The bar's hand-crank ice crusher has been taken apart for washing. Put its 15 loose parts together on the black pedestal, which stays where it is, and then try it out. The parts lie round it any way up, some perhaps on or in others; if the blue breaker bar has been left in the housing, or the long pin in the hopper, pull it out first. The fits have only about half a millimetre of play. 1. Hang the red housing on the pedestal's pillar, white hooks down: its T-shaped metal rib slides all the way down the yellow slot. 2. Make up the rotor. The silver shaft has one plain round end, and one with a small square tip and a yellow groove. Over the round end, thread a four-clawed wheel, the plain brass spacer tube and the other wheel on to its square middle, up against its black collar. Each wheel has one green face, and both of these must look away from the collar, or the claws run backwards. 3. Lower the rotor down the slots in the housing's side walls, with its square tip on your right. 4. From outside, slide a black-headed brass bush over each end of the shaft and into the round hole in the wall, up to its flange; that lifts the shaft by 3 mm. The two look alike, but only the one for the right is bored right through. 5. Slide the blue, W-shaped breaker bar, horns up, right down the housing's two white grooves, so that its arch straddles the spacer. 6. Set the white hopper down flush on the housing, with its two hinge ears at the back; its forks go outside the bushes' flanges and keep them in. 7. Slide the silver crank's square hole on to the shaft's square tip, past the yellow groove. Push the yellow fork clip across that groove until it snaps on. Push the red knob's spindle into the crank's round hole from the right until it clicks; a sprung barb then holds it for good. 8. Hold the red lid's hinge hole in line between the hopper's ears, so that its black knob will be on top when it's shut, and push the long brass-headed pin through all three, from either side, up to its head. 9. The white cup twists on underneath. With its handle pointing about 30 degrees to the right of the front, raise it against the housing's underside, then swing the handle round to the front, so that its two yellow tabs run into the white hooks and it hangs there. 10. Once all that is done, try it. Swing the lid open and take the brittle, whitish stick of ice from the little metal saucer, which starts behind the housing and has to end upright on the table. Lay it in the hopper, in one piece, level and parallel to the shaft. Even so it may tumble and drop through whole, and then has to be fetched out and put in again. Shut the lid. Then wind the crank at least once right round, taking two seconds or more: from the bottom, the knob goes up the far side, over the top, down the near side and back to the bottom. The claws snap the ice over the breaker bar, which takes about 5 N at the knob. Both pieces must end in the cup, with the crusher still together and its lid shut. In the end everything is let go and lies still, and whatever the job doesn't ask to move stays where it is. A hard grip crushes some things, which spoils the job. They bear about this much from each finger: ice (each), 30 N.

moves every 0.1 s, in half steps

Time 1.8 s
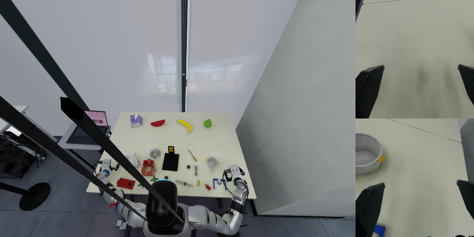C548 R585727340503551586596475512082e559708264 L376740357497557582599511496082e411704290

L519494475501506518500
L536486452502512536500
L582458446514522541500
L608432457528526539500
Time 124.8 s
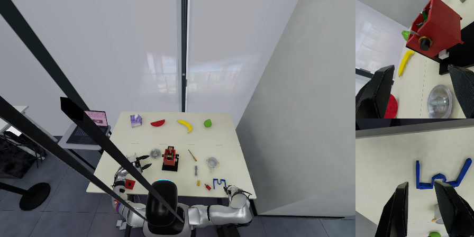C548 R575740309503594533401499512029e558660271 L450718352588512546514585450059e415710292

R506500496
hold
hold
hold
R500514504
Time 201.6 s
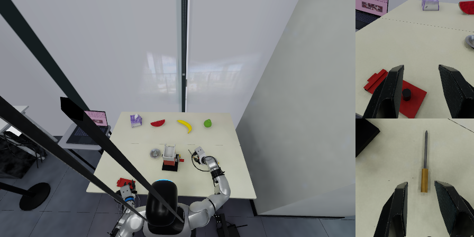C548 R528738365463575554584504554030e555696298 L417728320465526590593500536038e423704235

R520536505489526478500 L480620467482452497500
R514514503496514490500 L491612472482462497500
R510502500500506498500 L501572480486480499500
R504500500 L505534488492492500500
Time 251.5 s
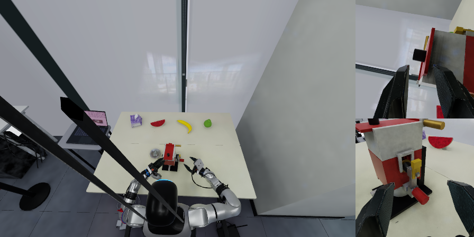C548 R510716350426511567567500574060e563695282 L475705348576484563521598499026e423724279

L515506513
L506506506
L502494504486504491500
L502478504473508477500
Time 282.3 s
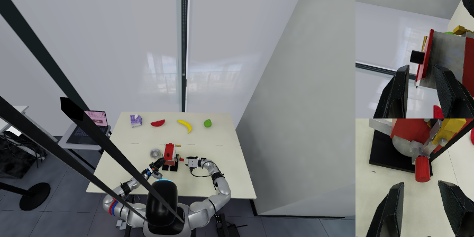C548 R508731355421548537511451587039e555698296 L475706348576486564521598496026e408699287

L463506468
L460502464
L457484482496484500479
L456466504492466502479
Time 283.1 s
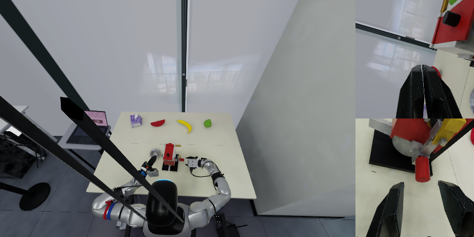C548 R508731355421548537511451587039e555698296 L462696350548502588528594483002e406685283

L510508546421474480500
L516526541417484482500
L524534537415496482500
L528536537415502480500
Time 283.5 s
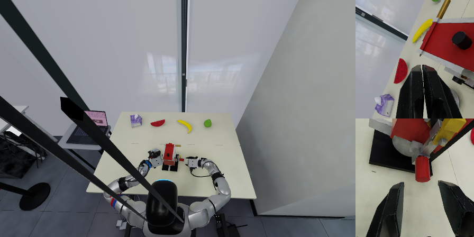C548 R508731355421548537511451587039e555698296 L469696356547534581541574446002e412689298

L537536530417512480500
L545536524419520480500
L543532516431524483500
L541526512441524487500
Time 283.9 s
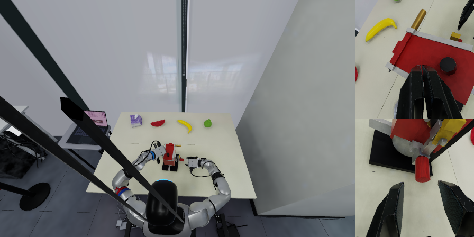C548 R508731355421548537511451587039e555698296 L478701358562559552537537415002e420686308

L520514509468514493500
L504504508486504497500
L496500504
L498496504
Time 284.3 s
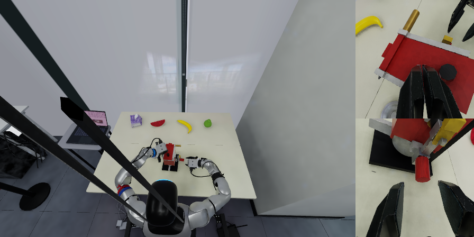C548 R508731355421548537511451587039e555698296 L480702359565562544535527410002e423685310

L500496502
L500496502
L500496502
L500496502
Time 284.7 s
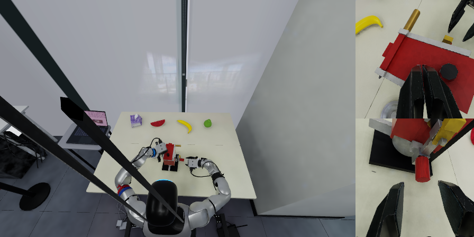C548 R508731355421548537511451587039e555698296 L480702359565562544535526410002e423685310

L502496500
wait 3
L500506500
L500516500
L500518500
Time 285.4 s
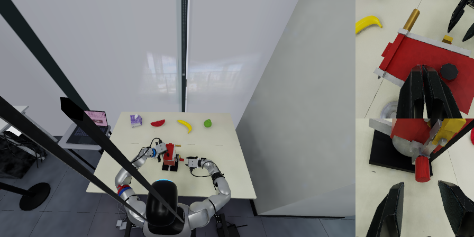C548 R508731355421548537511451587039e555698296 L480703359565562543535526410002e422685310

L500522500
L500524502
L500522502
L500526500
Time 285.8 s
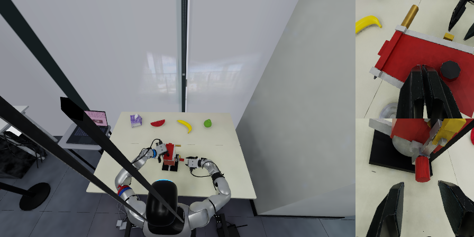C548 R508731355421548537511451587039e555698296 L480705360566561544535527410002e422687310

L498536498
L496538498496498504500
L494538496492498506500
L492540494490498506500
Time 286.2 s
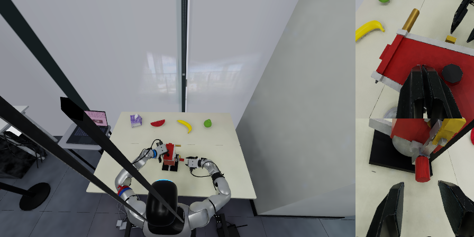C548 R508731355421548537511451587039e555698296 L481705360567558546534531411002e422688309

L492542494490496506500
L492542494490496506500
L490544492488496507500
L490544492486496507500
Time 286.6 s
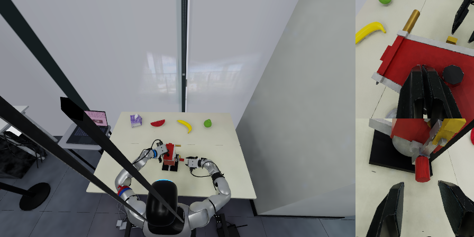C548 R508731355421548537511451587039e555698296 L481705361567557547534532412002e422689309

L490546492486496507500
L490548492486496507500
L490546492486496507500
L488546493486496507500
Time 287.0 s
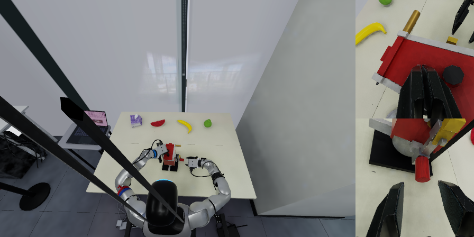C548 R508731355421548537511451587039e555698296 L481705361567557547534533412002e422689309

L488548493484496507500
L488548493484496507500
L488548493484496507500
L490550490484496507500
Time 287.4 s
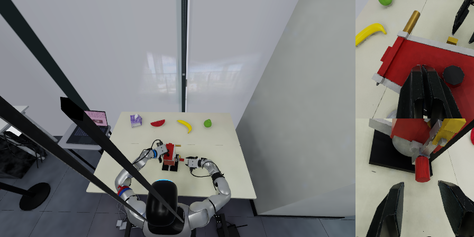C548 R508731355421548537511451587039e555698297 L482705361568556547534533412002e422689309

R488506509502500498500 L490550490484496507500
R479512515 L488550491484496507500
R483514515 L488550491484496507500
R488516511 L488552491484494507500
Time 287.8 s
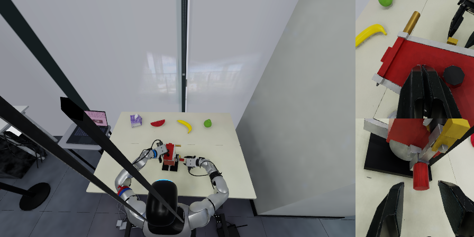C548 R505732357421548538511450586039e553699299 L482705361568556547534533412002e421689309

R488514511 L488552493484494509500
R486512511 L488552491482496509500
R494508506 L486552491482496509500
R494510504 L488552491482496509500
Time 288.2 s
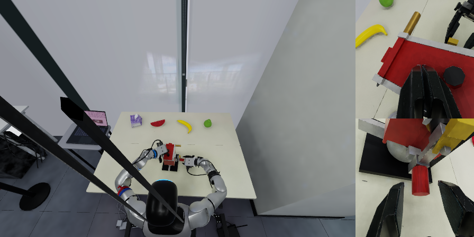C548 R502734359421548538511450586039e551700300 L482705361568555548534534412002e421689309

R492510504 L487552489482496509500
R490512506 L487552489482496509500
R494508504 L487552489482496509500
R496506504 L486554491482496509500
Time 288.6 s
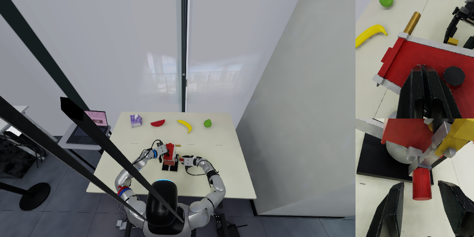C548 R501735360421548538511451586039e550701301 L482705361568555548534534412002e421689309

R496506504 L486554491482496509500
R496506502 L488554491482496509500
R498504500 L487554489482496509500
R498502500502498498462 L487556489480496509500
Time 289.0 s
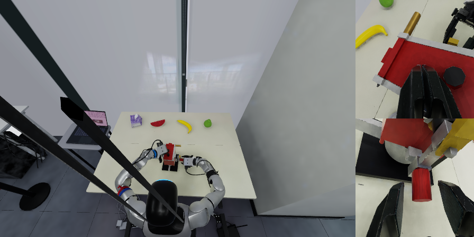C548 R501735360421548538511451586031e550701302 L482705361568555548534534412002e422689309

R498502500502498498462 L487556489480496509500
R500502500502498498477 L485556489480496509500
R500502498502498498481 L487556489480496509500
R500502498500498498481 L487556489482496509500
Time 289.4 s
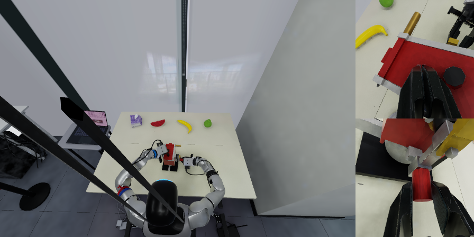C548 R500735360421548538511450586020e550701302 L482705361568555548534534412002e422689309

R500502500500500498481 L487556489480496509500
L485554489480496509500
L485556489480494509500
L487556489480496509500
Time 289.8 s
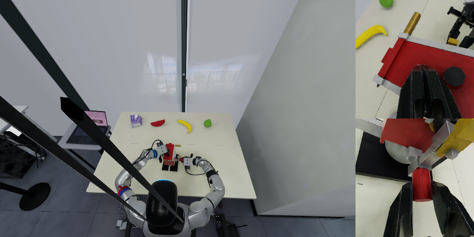C548 R500735360421549538510450586020e549701302 L482705361568555548534534412002e422689309

L487556489480496509500
L485556489480496509500
L485556489480496509500
L487556489480494509500
L485556489480494509500
R502500504 L485556489480496509500
R502498510 L485554489480496509500
R503498512 L485554489480496509500
R501498514 L485556489480496509500
R501496516 L485556489480496509500
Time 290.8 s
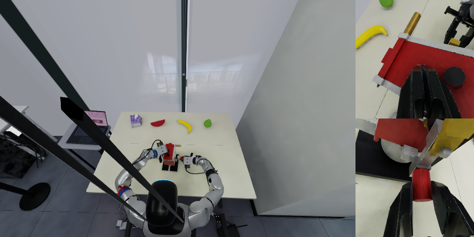C548 R500735362422549538509449586020e548701303 L482705361568555548534534412002e422689309

R503496514 L485556489480496509500
R505496514 L485556489480494509500
R503494514 L485556489480496509500
R503494514 L485556489480496509500
